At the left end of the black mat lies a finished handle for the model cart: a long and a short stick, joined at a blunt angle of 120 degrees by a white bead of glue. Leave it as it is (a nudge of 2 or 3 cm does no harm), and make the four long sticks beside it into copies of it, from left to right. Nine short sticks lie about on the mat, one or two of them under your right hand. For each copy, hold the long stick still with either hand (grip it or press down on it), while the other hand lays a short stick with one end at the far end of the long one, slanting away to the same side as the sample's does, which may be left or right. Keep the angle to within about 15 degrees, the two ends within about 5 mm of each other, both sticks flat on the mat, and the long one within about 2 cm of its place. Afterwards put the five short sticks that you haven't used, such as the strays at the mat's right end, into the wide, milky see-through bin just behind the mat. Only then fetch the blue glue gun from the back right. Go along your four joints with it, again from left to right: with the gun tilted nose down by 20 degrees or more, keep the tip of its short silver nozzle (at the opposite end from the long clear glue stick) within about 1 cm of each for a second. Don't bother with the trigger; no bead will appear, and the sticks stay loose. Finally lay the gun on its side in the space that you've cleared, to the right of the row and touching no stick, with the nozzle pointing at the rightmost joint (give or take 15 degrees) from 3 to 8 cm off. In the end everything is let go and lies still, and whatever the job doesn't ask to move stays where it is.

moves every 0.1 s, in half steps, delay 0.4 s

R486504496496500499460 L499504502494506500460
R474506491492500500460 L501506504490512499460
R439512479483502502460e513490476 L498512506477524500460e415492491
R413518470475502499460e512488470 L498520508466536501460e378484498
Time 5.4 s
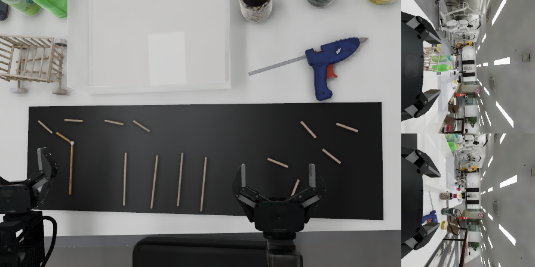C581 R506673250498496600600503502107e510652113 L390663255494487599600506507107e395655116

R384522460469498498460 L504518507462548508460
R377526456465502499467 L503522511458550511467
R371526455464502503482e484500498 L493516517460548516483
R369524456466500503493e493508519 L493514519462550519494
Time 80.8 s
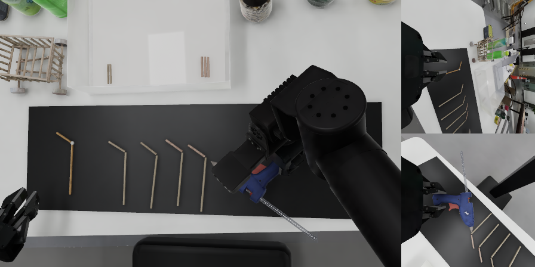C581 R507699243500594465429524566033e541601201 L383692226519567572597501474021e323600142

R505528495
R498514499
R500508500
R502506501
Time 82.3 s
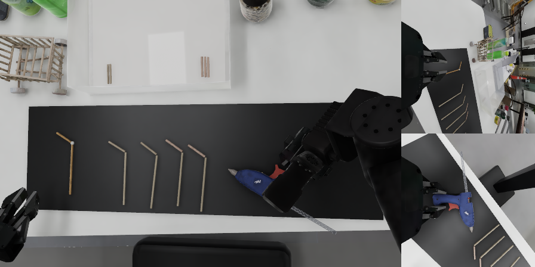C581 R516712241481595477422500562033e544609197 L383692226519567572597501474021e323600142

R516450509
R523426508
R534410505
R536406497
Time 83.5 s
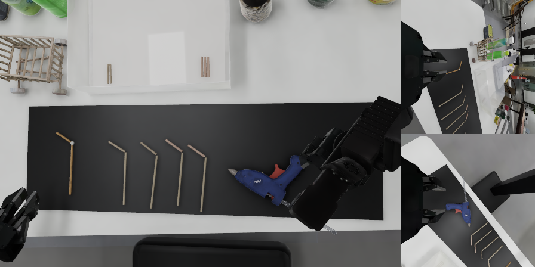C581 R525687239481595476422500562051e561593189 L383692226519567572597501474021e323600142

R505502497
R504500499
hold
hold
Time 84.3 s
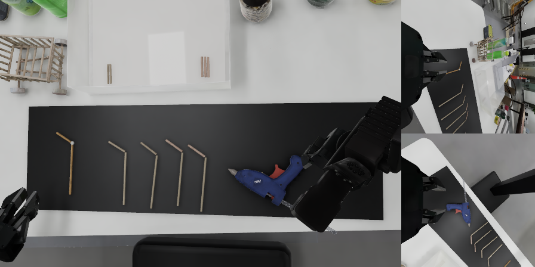C581 R525686239481595477422500562051e562593188 L383692226519567572597501474021e323600142

hold
hold
hold
hold
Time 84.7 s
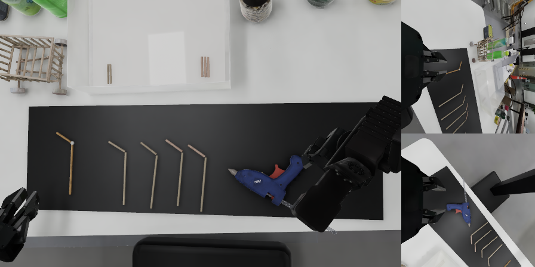C581 R525686239481595477422500562051e562593188 L383692226519567572597501474021e323600142

hold
hold
hold
hold
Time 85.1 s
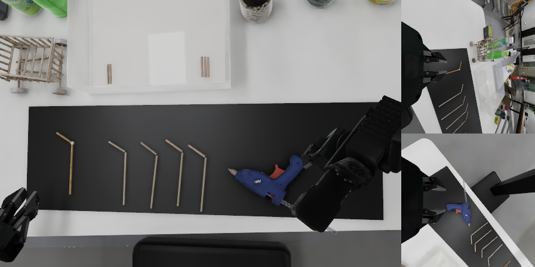C581 R525686239481595477422500562051e562593188 L383692226519567572597501474021e323600142

hold
hold
hold
hold
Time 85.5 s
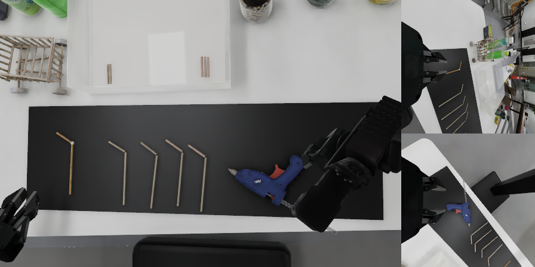C581 R525686239481595477422500562051e562593188 L383692226519567572597501474021e323600142

done
